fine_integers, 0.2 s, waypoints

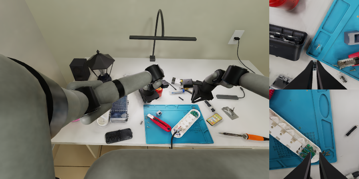R 490 -249 107, 0 26 -97, 99 -14 -4, 13. L 517 -21 71, 15 -7 -99, -88 -46 -10, 6. Base. Camera 61 60 639, 69 -1 -73, 0 -100 1
48980,-24904,10668,-22186,-19170,-2553,1279,51701,-2060,7082,-26629,16171,-2541,565,0,0,0

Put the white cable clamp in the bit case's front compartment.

48985,-24891,10669,-22184,-19190,-2549,1400,51151,-968,7146,-26833,16124,-2397,101,0,0,1
